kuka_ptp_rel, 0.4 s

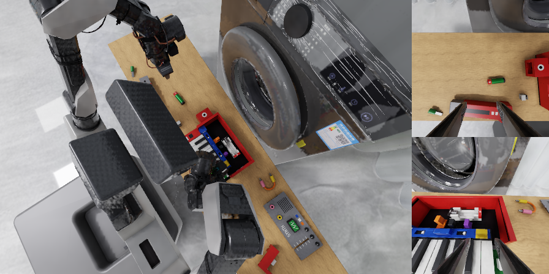R joints 57 119 -35 -42 -47 32, 272 -85 410, 63 1 -78, 2 -100 0, 32. L joints -2 92 -58 32 0 2, 284 325 490, 1 0 -100, -6 -100 0, 40. Camera 186 -105 1167, 13 19 -97, 83 -56 0

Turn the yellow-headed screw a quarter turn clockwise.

R: PTP_REL {A1 -2.88, A2 -4.93, A3 -11.91, A4 27.19, A5 8.94, A6 5.61}
R: GRIP(37.0)
L: GRIP(40.8)
